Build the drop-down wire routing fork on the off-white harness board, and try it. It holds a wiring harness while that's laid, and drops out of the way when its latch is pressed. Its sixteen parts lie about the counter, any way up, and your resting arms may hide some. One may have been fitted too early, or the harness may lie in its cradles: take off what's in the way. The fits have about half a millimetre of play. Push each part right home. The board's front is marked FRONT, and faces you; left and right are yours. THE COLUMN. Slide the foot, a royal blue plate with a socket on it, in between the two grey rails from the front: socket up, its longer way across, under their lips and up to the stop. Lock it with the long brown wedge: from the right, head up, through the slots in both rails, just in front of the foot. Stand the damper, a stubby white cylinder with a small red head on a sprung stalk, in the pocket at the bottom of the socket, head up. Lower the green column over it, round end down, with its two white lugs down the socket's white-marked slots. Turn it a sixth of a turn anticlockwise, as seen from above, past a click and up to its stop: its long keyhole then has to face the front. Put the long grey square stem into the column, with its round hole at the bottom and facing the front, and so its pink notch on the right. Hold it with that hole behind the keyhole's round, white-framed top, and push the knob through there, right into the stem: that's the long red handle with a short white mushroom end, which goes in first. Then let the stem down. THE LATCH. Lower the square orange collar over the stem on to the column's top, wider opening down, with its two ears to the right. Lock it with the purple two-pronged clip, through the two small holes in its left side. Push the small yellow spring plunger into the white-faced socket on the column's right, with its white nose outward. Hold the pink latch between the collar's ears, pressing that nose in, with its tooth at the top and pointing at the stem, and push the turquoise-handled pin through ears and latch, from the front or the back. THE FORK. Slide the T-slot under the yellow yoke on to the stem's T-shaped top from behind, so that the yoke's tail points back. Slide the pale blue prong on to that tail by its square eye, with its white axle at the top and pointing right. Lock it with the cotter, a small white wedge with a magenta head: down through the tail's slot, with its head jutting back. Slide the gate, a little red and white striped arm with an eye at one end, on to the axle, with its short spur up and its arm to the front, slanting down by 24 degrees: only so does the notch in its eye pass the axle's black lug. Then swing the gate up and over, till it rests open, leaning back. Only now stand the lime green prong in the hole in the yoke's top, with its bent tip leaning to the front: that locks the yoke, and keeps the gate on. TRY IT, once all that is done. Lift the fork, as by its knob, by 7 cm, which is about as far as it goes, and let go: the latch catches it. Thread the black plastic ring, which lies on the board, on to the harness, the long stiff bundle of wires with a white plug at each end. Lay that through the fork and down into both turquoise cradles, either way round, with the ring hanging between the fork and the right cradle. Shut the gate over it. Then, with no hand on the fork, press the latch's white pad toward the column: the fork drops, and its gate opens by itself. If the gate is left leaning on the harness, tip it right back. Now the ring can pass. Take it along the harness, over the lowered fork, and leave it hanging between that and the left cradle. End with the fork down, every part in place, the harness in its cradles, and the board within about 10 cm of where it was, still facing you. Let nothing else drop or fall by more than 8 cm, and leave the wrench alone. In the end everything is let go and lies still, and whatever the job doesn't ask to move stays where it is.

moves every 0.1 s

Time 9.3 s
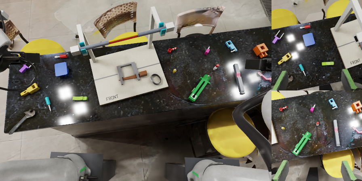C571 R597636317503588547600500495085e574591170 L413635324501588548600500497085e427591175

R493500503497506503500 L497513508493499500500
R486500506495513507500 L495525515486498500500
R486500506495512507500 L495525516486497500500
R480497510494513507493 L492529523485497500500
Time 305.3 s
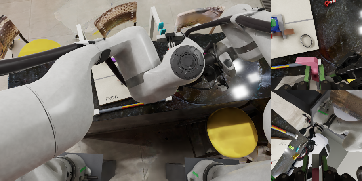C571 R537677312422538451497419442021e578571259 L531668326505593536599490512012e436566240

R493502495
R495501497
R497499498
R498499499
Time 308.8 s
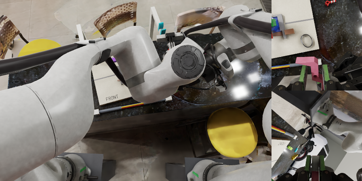C571 R536678312422537450499419441012e578571259 L531668326505593535599490512025e436566240

hold
hold
hold
hold
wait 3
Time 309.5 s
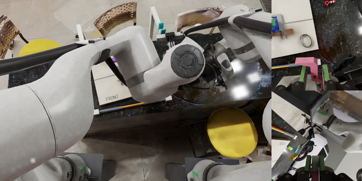C571 R536678312422537450499419441012e578571259 L531668327505593535599490512025e436566240

L498490495
L497479491
L496470488
L494464485
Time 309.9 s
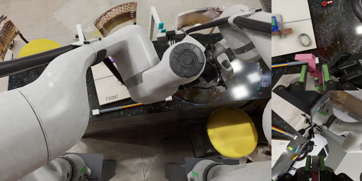C571 R536678312422537450499419441012e578571259 L531664325508593536599487512025e434566238

L493472487
L494482491500500503500
L496492495500500503500
L497499497499500503500
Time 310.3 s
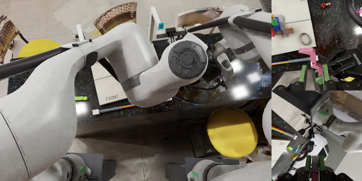C571 R536678312422537450499419441012e578571259 L531658323508593537598487511025e430565234

L497501497499500504500
L497501497499500504500
L499500498
L501499499
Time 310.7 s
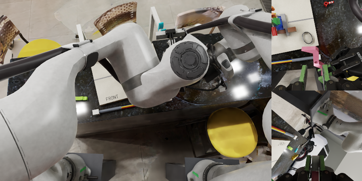C571 R536678312422537450499419441012e578571259 L529658322506593536599489511025e431565234

L502498500
L502499502
L501500502
L501501502
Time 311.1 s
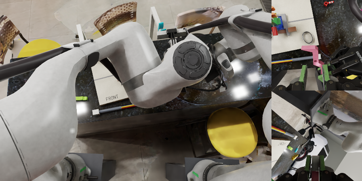C571 R536678312422537450499419441012e578571259 L530658322505593536599490511025e431565234

L501501502
L501501502
L500501502
hold
hold
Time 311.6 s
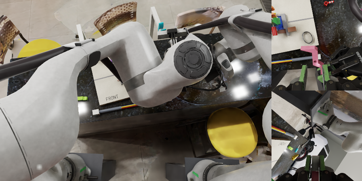C571 R536678312422538450499419441012e578571259 L530658322505593535599490511025e431565234

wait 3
R502501511505499502490 L486495498498497501500
R503503522510499504490 L472490495496495502500
R504503526511498505490 L467488493495494502500
R497508531514498507490 L460494494494493502500
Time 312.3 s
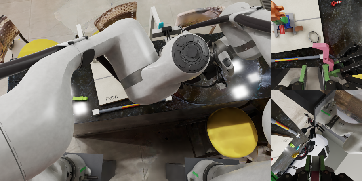C571 R537678315422540452500424435012e578571260 L524657322500594533598494516025e430565233

R490514534515498508490 L455503495493492501500
R484520535516497509490 L451513497493491502500
R485518527512497507490 L462513496494494501500
R483519528512497508490 L461513495494494500506
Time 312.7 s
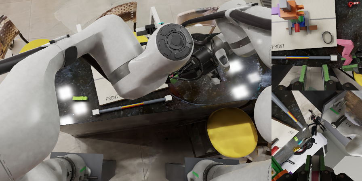C571 R534681323421543457505433426012e576573264 L513659324495596527597498524026e427565231

R481519530514497508490 L459511493494495499506
R480521534516497509490 L452511493493494499505
R484517527512497507490 L461508493495495499500
R482518529512497508490 L460506492495496498500
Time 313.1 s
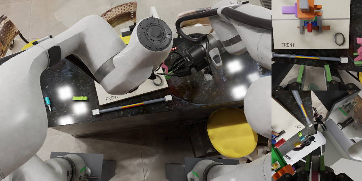C571 R530685329419544460510444418012e574576269 L501662324492597522595501530031e424565229

R481520532514497508490 L458506491495496498500
R478523536516497509490 L452507491494496498500
R482519528512497507490 L462505492495497498500
R482520529512497508490 L461504491495497497505
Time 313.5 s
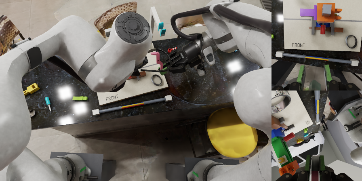C571 R525689337418544464515456412012e572579274 L490664325490598517594503534032e421566226

R481521531514497508490 L459504490495497497505
R479522535516497509490 L454504490494496496500
R483519527512498508490 L464503490496497496500
R483520527512498508490 L463503490496498496500
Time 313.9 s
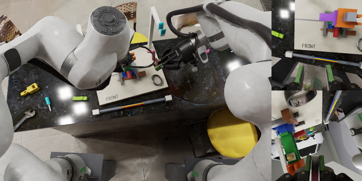C571 R521693343416544467519468407012e570582278 L478665325490599513593505537036e417567222

R482521529514498508490 L461503489495498496500
R480522533516498509490 L456504489495498496500
R484518527512498508490 L467503490496499495500
R485517524511498508490 L466504489496499495500
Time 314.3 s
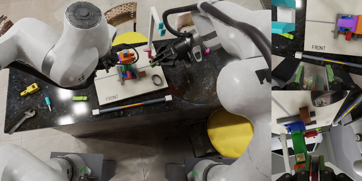C571 R516697350415544471523481404012e568586282 L466665325490599509592505539036e414568219

R485517523511498508490 L464505489495499495500
R483517524512498508490 L458506489494499495500
R486515519509499507490 L468505490496499495500
R483515516508499506490 L467507490496499495500
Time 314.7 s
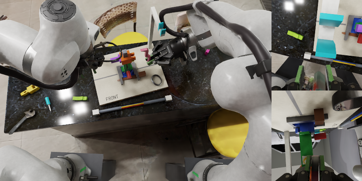C571 R512700354414543473526491404012e567589285 L454666325492600504591505541036e412569216

R481515514507500506490 L466510490496500495500
R477516514508500506490 L460512490495500494500
R475514510506500506490 L456515491494500494500
R474513506504500505490 L455516492494500494500
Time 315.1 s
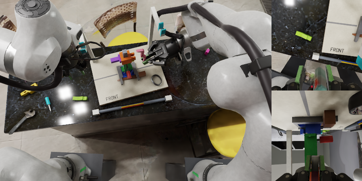C571 R507703356413542475526497404012e566591287 L442669324496600499591504542036e411569214

R478511504502500504490 L464514492496500495500
R484509504502500503490 L465517492496500496500
R490507505502500503490 L465520493495501496500
R494506506502501503490 L463523494495501496500
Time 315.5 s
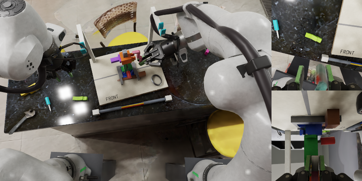C571 R503704355413542474527498404012e564591287 L430672323499600494590503543036e410570214

R495506507501501503490 L462527495494501495500
R495506506501501503490 L462530496494501495500
R495506506501501503490 L462533498494501495500
R496506505501501503490 L474525501497501497500
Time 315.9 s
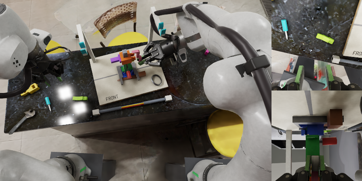C571 R502704356412541475526499404012e564592288 L418680321504599487590502543036e410569218

R498505504 L475527503497501497500
R500503503 L474529505497502497500
R501500502 L469533505497502496500
R501498501 L476527505498501497500
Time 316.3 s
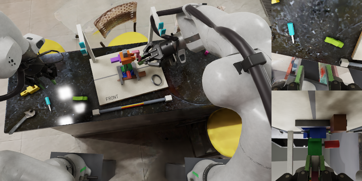C571 R502706357412540476526499403012e564593289 L409687321506598483591502542036e411567224

R500497499 L476529505498500497500
R499497498 L476531505497501496500
R499498498 L473536505497501496500
R500498498 L479529505497500496500
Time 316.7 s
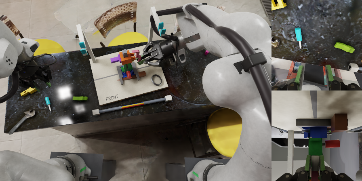C571 R502706357411540476526500403012e564593289 L401694320508598479591501541036e412566233

R500498498 L479532505498500497500
R501498498 L478535505498500497500
R501498498 L476537504498500497500
R501498498 L480532503
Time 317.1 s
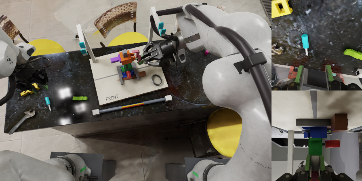C571 R502706357411540476526500403012e564593289 L394703320510597476591500541036e415566244

R501498498 L484530503
R501498498 L489528503
R501498498 L491526502
R501498498 L492523501
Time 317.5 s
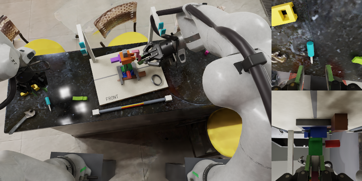C571 R502706357411540476526500403012e564593289 L391710320510596475592501540036e418568254

R501498498 L493519500
R501499498 L494516501
R501499498 L495514501
R501500498 L495513501
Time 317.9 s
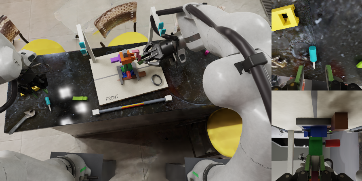C571 R502705357411540476526500403012e564593289 L389714320510596474592501540036e419569258

R501500498 L495512500
L495512500
L496509501
L498507501
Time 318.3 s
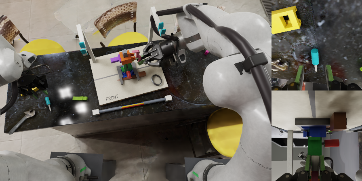C571 R502705357411540476526500403012e565593289 L388717319510596474592501540036e420570261

L499504502
L500503502
L500503502
L500503502
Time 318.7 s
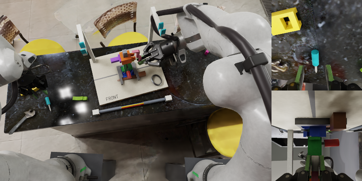C571 R502705357411540476526500403012e565593289 L388717320511596475592500540036e420570262

L500503501
L500502499
L501502498
L502501498
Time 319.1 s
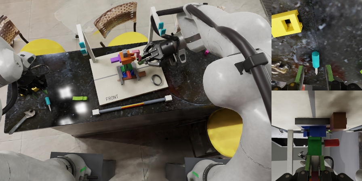C571 R502705357411540476526500403012e565593289 L387717320511596476591500541036e420570262

L502501498
L502500499
L502499500
L502499501
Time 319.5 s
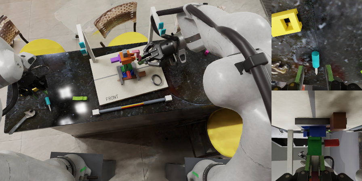C571 R502705357411540476526500403012e565593289 L387718320511596476591500541036e420570262

hold
hold
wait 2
R499500500 L501509497
R498501500 L502519495
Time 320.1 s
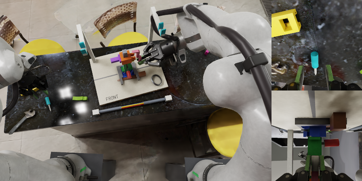C571 R502705357411540476526500403012e565593289 L388718320511597477591499541036e421570262

L502520494
R498501500 L501523493
R498501500 L501523495
R498501500 L501522496
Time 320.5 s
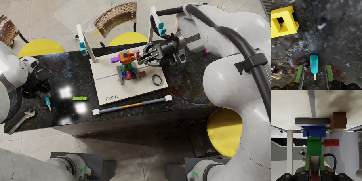C571 R502705356411540476526500403012e564593289 L389723318512597478591498542036e422571266

R498501500 L500518497
R498501500 L499516497
L499514497
L499513497
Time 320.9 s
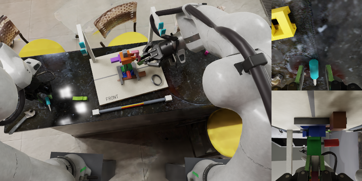C571 R502705356412540476526499404012e564593289 L389727317511597477591499541036e423573269

R498501501 L499510498
R498501501 L499508498
R497501501 L499506499
R497501501 L499505500
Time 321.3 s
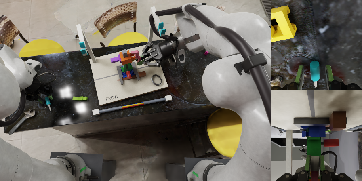C571 R501705356412540475527499404012e564593289 L389728317511597477591499541036e424573271

R497501501 L500505500
R497501501 L500505500
R497501501 L499504500
R496501501 L499503500
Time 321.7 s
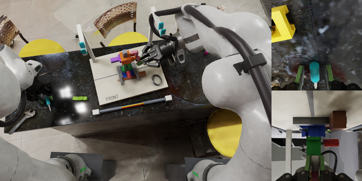C571 R501705356412540475527499404012e564593289 L389729316511597476591499541036e423574271

R495501501
R493501501 L499500502
R494501501 L499499502
R495501501 L500499502
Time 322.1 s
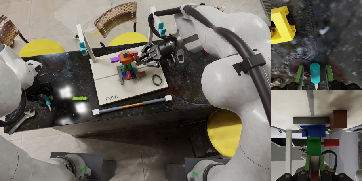C571 R500705355412540475527499404012e564593289 L389730317511597476591500541036e424574272

R496501501
R497501501
R498501501
hold
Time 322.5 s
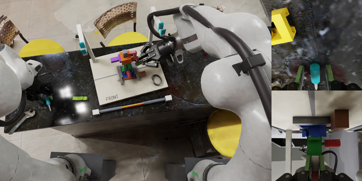C571 R499705356412540475527499404012e563593289 L389730317511597477591500541036e424574272

hold
hold
hold
hold
hold
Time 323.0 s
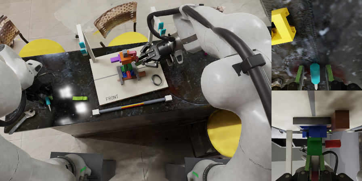C571 R499706356412540476526499403012e563593289 L389730317511597477591500541036e424574272

R498499500 L500500499500500500464
R495499499 L500500499500500500464
R492499498 L500500499500500500466
R492499497 L500500499500500500476
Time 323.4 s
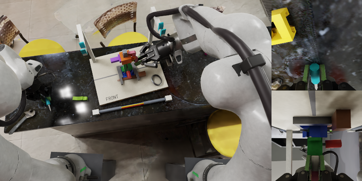C571 R498706356411540476526499403012e563593288 L389730317511597477591500541016e424574272

R494499498 L500500499500500500484
R496499498 L500500499500500500484
R497499499 L500500499500500500484
R497499498
R497499499
R497499499
R497499499
